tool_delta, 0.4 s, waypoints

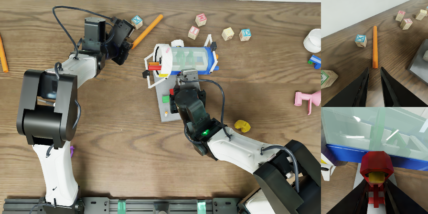R 93 755 327, -12 49 86, 99 -2 15, 27. L -84 806 495, 47 64 61, 79 0 -62, 26. Camera 856, 3 95 32, 100 -4 0

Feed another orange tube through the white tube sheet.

R500500500500500500473 L502501535500499500506
